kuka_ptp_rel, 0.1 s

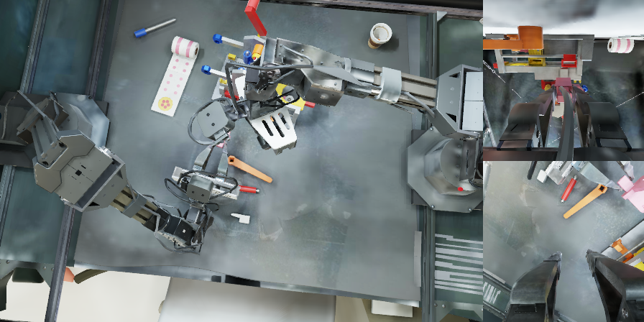R joints -6 23 -30 17 99 -31, -19 -10 226, -28 -2 -96, 84 49 -25, 26. L joints -33 40 17 72 100 -149, -5 85 77, 98 -22 -2, 22 98 -1, 15. Camera -196 22 919, 19 1 -98, 9 -100 1

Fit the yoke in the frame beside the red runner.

R: PTP_REL {A1 0.34, A2 -0.04, A3 0.25, A4 -0.71, A5 -0.32, A6 -0.73}
R: GRIP(27.1)
L: PTP_REL {A1 0.45, A2 0.16, A3 0.54, A4 0.29, A5 -0.25, A6 -0.52}
L: GRIP(0.0)
